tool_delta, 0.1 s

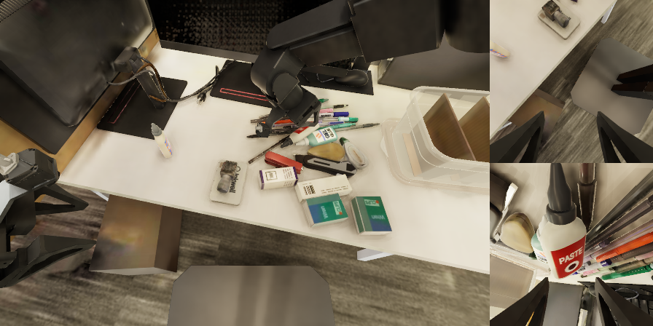R 155 408 368, 62 78 11, -46 24 85, 49. L -217 291 73, 43 87 24, 49 0 -87, 56. Base. Camera 461, 0 87 50, 100 0 0

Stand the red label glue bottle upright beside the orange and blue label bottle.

R508494509500501498499 L500500500500500500501 B500500500
